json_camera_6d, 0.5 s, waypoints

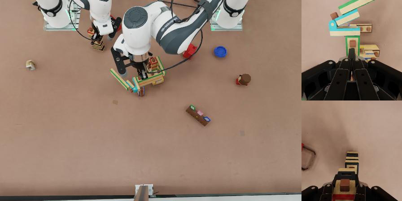R -285 -350 1104, -26 19 95, -34 90 -28, 32. L -45 -119 892, -1 32 95, -35 -89 30, 1. Camera 1050, 2 -32 -95
{"right": {"position": [-0.285, -0.350, 1.104], "rotation": [0.904, 0.395, 0.164, -0.343, 0.898, -0.275], "gripper": 0.032}, "left": {"position": [-0.045, -0.119, 0.892], "rotation": [-0.937, 0.328, -0.120, -0.349, -0.888, 0.298], "gripper": 0.001}}

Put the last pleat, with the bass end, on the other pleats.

{"right": {"position": [-0.290, -0.343, 1.103], "rotation": [0.900, 0.403, 0.165, -0.340, 0.887, -0.313], "gripper": 0.000}, "left": {"position": [-0.045, -0.119, 0.892], "rotation": [-0.937, 0.329, -0.120, -0.350, -0.888, 0.299], "gripper": 0.000}}
